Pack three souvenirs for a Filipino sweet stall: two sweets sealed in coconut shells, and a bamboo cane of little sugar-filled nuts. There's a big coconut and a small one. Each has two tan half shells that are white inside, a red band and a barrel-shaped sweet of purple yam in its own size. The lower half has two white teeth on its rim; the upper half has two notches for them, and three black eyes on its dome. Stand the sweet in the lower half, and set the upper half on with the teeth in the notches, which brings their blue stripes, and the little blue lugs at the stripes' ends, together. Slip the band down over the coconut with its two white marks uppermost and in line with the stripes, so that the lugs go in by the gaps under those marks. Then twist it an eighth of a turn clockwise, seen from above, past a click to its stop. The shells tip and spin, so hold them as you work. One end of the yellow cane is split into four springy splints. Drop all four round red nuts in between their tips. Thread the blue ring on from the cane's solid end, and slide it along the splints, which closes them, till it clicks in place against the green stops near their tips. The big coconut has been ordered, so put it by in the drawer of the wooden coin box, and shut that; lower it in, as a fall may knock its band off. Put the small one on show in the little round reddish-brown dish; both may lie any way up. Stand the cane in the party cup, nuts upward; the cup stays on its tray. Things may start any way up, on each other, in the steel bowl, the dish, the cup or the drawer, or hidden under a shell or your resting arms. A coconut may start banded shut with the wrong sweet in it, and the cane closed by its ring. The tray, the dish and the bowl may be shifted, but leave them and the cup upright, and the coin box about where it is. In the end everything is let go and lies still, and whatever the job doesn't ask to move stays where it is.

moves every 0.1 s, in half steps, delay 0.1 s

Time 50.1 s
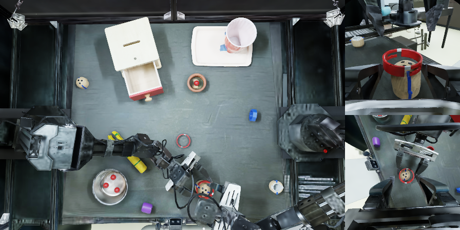C586 R524684207453587516532499595062 L526696205576515437564499577057

L496480490
L495482488
L496486490
L496494490
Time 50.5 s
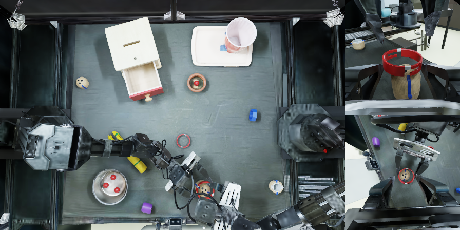C586 R524684207453587516532499595062 L526694205576514437564499577057

L499498493
L500498497
hold
hold
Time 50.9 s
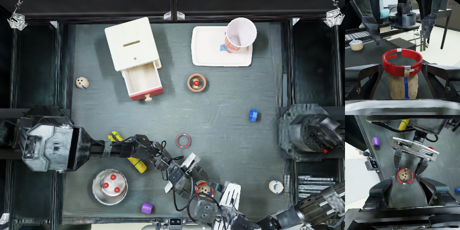C586 R524684207453587516532499595062 L526694204576514436564499577057

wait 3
R504528499498500491500 L475494517500494500490
R506556497494500481500 L450492534500488500490
R506578497493500474500 L438488545500486500490
R506560500495502480500 L435488550500486500490
R503532497498502491500 L433492554499486501490
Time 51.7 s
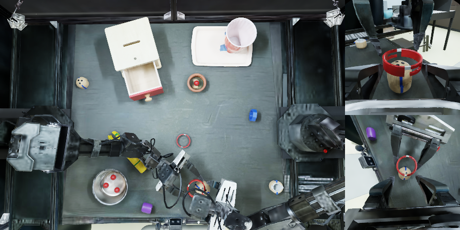C586 R525692207463592513532500595062 L516691209580513441560500580057

R500512497 L434494559499484501490
R500510497 L435494556501484501490
R501510499 L435494556501484501490
R501508499 L436498552500486503490
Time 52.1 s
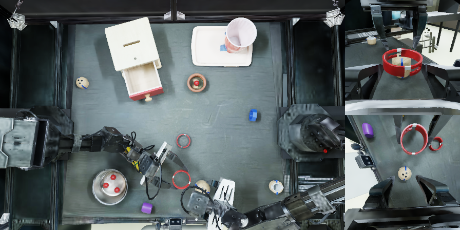C586 R525693207464592512532500595062 L504688217584512448553500585057

R501506499 L455504540500488503490
R501504499 L464506535501490501490
L466508531503492503490
L469508531503492503490
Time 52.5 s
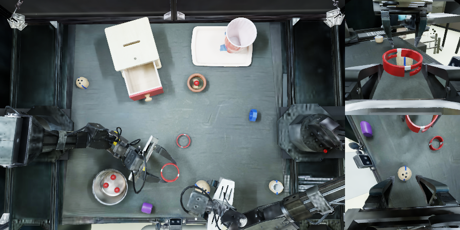C586 R525694207464593513532499595062 L497686222587512452548500588057

L472510525501492504490
L476512521501494504490
L481512517501496504490
L483514520503494503490
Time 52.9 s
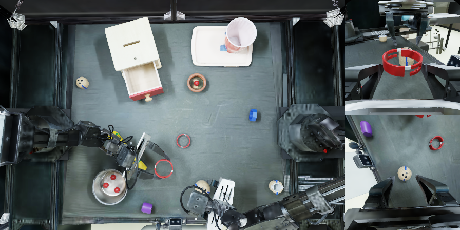C586 R525694207464593513532499595062 L493685225588512455546501589057

L485514519503494503490
L482514516
L483514517
L489516515
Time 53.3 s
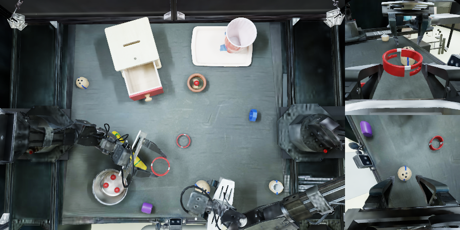C586 R525694207464593513532499595062 L490685227589512456544501590057

L495516510
L497516505
L497516505
L497516505
L497516505
L497516505
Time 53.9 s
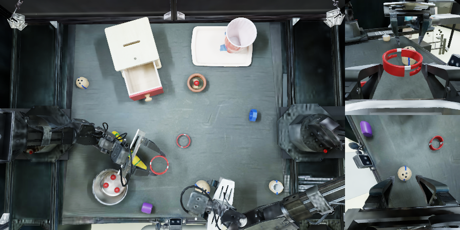C586 R525694207464593513532499595062 L490685228589512457543500590057

L497514503
L499516501
L500508503
L500504500
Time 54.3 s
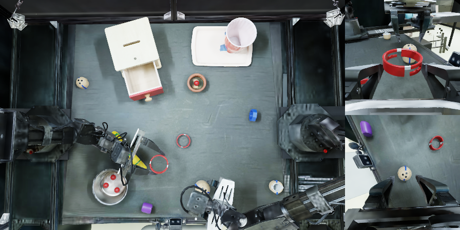C586 R525694207464593513532499595062 L489686228589513457543500590057

hold
hold
hold
hold
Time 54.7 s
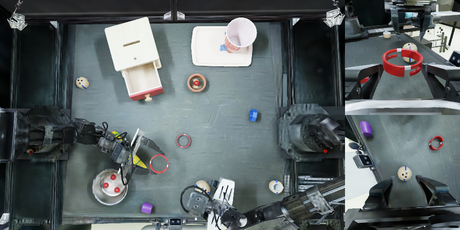C586 R525694207464593513532499595062 L489686228589514457543500590057

hold
R496516501
R496528504
R494534505
R497528508
R500526508
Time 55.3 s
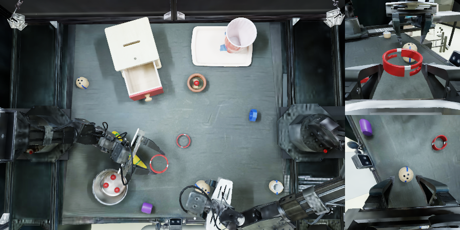C586 R524698206464592512531500595062 L489686228589514457543500590057

R498522507
R498524510
R497524511
R499524511
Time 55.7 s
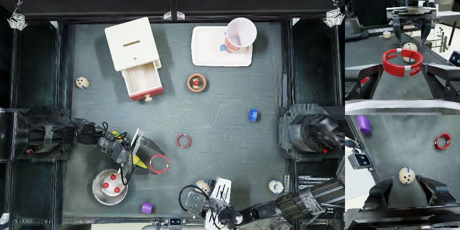C586 R524700206464592512531500595062 L489687228589514457543500590057

R498520510
R499516511
R499510511
R499508511
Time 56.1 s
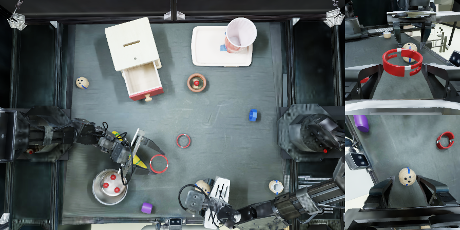C586 R524702206464592512531500595062 L489687228589514457543500590057

R499506511
R499506511
R500504508
R500502506
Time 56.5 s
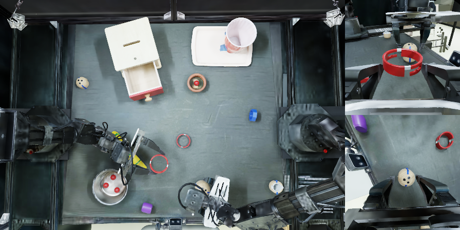C586 R524703207464592512532499595062 L489687228589514457543500590057

hold
hold
hold
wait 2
R500500500500500500460
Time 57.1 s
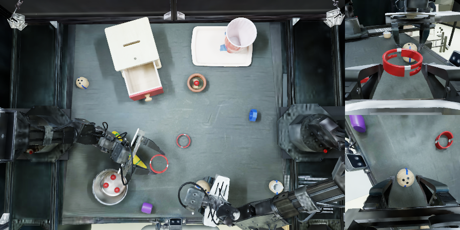C586 R524703207464593513532499595062 L489687228589514457543500590057

R501502499499500499460
R500500497500500500460
R499498501500500500460
R500500500500500500460
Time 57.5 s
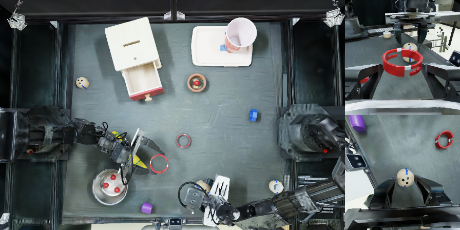C586 R524703207464593513532499595048 L489687228589514457543500590057

hold
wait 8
R500478500
R499454499
R501436507500496500490
